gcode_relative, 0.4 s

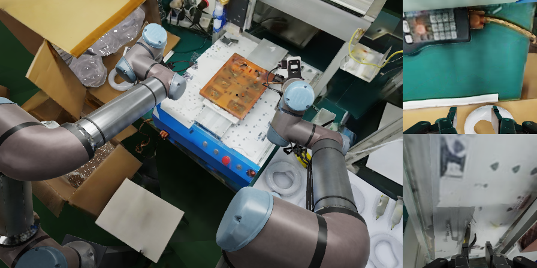R 825 -265 210, 71 -4 -70, 19 97 14, 25. L 760 306 134, 16 34 -93, -90 43 1, 49. Camera 186 -100 994, 39 11 -91, 28 -96 0

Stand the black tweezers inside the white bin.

T1 G91 G1 X0.4 Y-0.6 Z-0.3 A0.0 B0.0 C0.0 S24.3
T2 G91 G1 X0.0 Y0.0 Z0.0 A0.0 B0.0 C0.0 S48.9
